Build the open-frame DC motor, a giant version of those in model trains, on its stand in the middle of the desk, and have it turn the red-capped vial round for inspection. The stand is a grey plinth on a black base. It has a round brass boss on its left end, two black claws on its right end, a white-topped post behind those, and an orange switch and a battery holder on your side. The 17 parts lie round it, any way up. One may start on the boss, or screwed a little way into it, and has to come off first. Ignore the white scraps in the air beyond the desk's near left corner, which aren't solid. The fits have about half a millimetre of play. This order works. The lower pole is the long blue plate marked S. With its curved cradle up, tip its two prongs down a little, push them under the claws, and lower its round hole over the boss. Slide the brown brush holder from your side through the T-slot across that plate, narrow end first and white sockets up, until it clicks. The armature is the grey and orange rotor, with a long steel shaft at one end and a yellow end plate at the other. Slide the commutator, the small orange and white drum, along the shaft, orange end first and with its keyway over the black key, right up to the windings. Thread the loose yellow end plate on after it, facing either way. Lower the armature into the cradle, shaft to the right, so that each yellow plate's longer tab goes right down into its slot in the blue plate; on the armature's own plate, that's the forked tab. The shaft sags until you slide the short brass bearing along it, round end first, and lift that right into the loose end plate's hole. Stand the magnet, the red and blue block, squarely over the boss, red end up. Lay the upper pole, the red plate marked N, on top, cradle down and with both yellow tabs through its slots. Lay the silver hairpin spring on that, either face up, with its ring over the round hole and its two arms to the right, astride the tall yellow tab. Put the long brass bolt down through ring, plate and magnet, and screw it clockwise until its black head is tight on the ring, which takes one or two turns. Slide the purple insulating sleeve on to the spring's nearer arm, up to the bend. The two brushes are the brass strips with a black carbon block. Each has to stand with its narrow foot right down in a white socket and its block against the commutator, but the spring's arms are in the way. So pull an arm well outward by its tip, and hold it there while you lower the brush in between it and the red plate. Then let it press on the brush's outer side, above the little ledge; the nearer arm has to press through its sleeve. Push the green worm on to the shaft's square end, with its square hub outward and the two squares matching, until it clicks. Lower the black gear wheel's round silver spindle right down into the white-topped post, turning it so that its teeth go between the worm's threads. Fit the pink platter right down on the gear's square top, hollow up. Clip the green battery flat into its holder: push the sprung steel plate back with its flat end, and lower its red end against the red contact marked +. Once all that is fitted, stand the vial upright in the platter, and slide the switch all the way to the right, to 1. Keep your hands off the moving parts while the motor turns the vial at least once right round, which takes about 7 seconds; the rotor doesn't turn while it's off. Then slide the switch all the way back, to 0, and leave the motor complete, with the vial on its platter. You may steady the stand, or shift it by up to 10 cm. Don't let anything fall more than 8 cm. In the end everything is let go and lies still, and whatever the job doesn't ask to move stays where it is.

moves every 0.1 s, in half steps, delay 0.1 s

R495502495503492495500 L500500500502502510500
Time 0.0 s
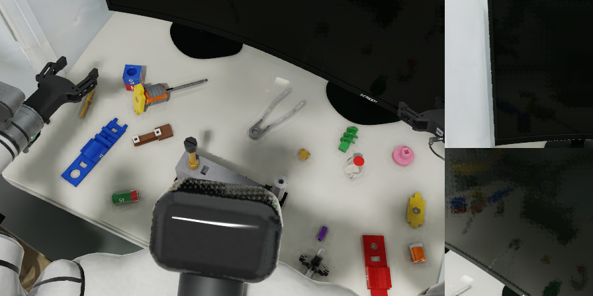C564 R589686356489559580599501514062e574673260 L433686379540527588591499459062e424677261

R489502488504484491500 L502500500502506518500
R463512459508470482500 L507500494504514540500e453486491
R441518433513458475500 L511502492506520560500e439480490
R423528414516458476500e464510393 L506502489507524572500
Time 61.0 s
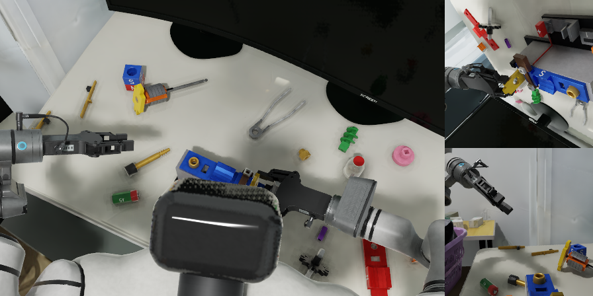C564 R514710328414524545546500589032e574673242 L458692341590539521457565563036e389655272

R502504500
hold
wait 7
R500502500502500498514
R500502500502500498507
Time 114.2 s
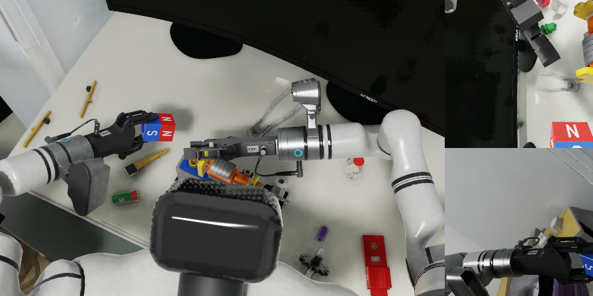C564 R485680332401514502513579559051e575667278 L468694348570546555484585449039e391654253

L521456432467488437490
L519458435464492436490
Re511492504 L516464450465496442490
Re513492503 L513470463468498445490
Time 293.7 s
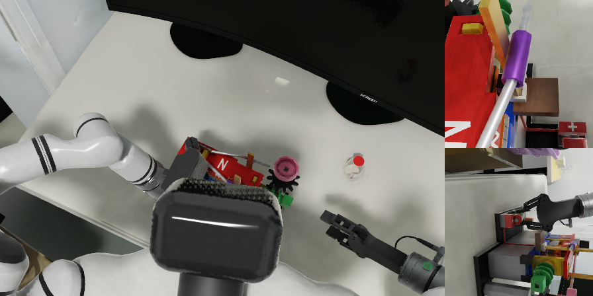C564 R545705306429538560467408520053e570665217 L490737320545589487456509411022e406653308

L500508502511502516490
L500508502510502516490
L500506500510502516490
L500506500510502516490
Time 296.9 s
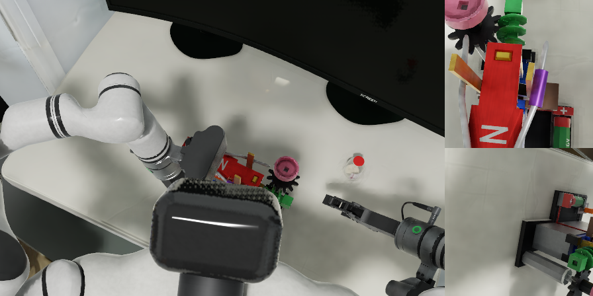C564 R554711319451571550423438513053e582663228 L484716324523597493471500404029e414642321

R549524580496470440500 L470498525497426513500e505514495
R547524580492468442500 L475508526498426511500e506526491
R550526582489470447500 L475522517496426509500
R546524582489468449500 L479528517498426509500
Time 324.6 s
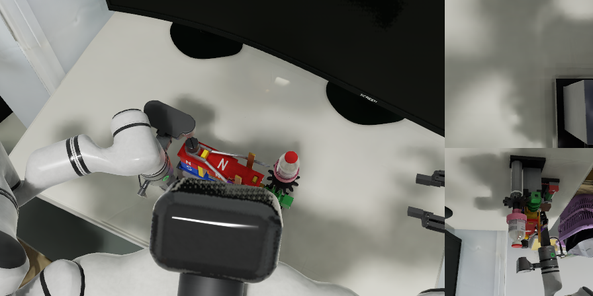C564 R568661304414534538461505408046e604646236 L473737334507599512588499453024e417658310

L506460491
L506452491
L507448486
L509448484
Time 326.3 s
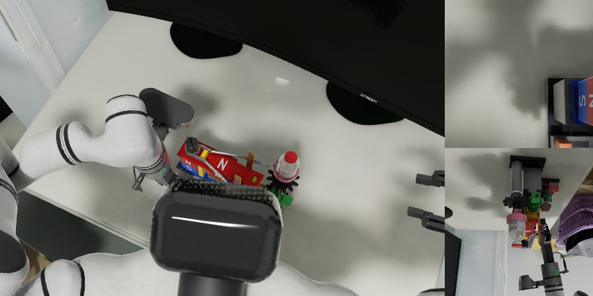C564 R568661304414534538461505408046e604646236 L473724333507599512588499452024e418655314

hold
hold
hold
hold
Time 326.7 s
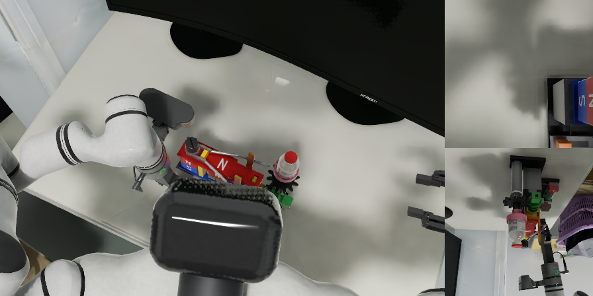C564 R568661304414534538461505408046e604646236 L473724333507599512588499452024e418655314

hold
hold
hold
hold
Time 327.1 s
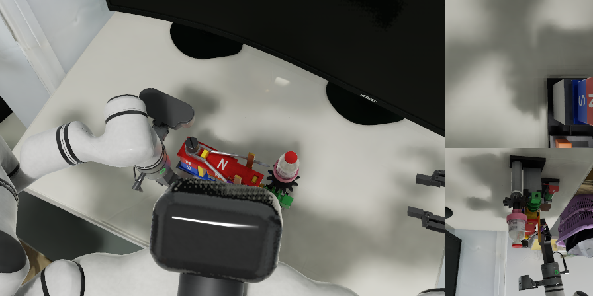C564 R568661304414534538461505408046e604646236 L473724333507599512588499452024e418655314

hold
hold
hold
hold
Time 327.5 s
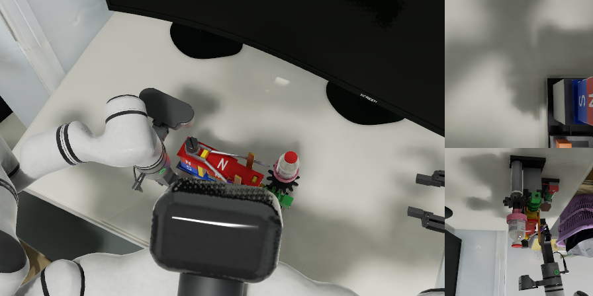C564 R568661304414534538461505408046e604646236 L473724333507599512588499452024e418655314

done
